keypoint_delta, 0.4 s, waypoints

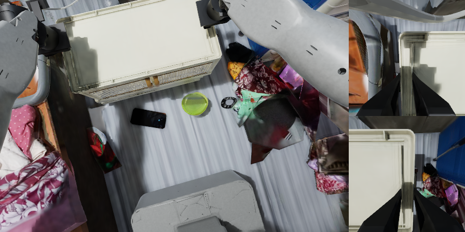R 109 624 336, -6 98 21, 97 1 24, 27. L -340 620 251, -6 98 19, 97 1 24, 27. Camera 1075, 0 100 5, 100 0 0

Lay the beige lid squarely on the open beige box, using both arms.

R502498501526501508474500495 L501499500478500494530501507
